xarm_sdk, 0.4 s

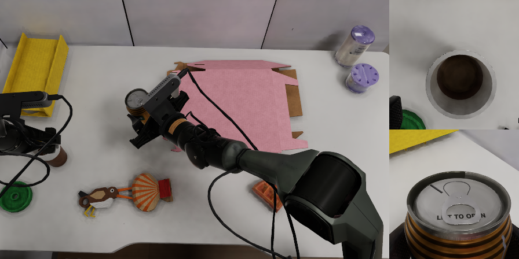R 382 122 144, 62 63 -46, 74 -67 8, 64. L 293 361 139, 26 0 -97, 2 -100 0, 86. Camera 10 5 863, 40 -1 -91, 0 -100 1
right.set_servo_cartesian([382.3, 121.6, 143.8, 169.5, -62.3, 57.4])
right.set_gripper_position(545)
left.set_servo_cartesian([292.8, 361.5, 138.9, 179.9, -15.0, 1.4])
left.set_gripper_position(733)

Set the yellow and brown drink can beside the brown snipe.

right.set_servo_cartesian([367.6, 168.9, 149.9, 170.5, -70.6, 57.3])
right.set_gripper_position(440)
left.set_servo_cartesian([292.7, 361.5, 138.9, 179.9, -15.0, 1.4])
left.set_gripper_position(724)
